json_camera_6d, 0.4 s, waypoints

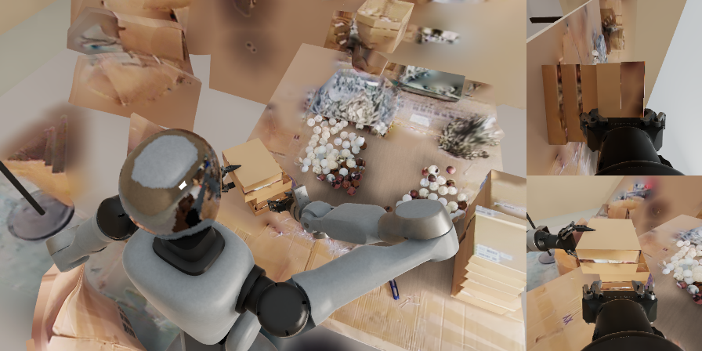R 49 79 1330, -37 -16 91, 88 -37 29, 71. L -87 -9 1399, 89 -36 30, 1 -62 -78, 91. Camera 1273, 0 -62 -78
{"right": {"position": [0.049, 0.079, 1.330], "rotation": [-0.290, -0.916, -0.278, 0.882, -0.369, 0.293], "gripper": 0.071}, "left": {"position": [-0.087, -0.009, 1.399], "rotation": [-0.464, -0.695, 0.550, 0.010, -0.624, -0.781], "gripper": 0.091}}

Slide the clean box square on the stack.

{"right": {"position": [0.049, 0.079, 1.330], "rotation": [-0.291, -0.916, -0.276, 0.883, -0.368, 0.293], "gripper": 0.070}, "left": {"position": [-0.087, -0.008, 1.399], "rotation": [-0.464, -0.697, 0.547, 0.004, -0.619, -0.785], "gripper": 0.102}}
